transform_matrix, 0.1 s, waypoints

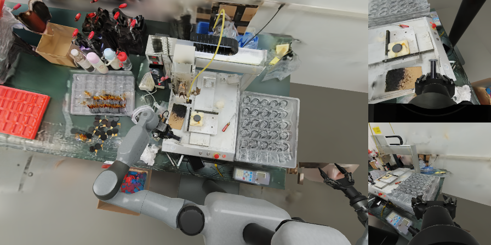R 288 -456 352, 75 32 -58, 37 -93 -3, 89. L 345 372 155, -11 -40 -91, -97 25 1, 26. Camera 222 274 1334, 18 3 -98, 15 -99 0
right matrix: 0.549 0.374 0.747 0.288 0.198 -0.927 0.319 -0.456 0.812 -0.027 -0.583 0.352; gripper: 0.089
left matrix: -0.224 -0.968 -0.112 0.345 -0.881 0.250 -0.402 0.372 0.417 0.009 -0.909 0.155; gripper: 0.026

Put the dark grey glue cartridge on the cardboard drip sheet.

left matrix: -0.215 -0.970 -0.110 0.344 -0.883 0.241 -0.403 0.376 0.418 0.010 -0.909 0.185; gripper: 0.000
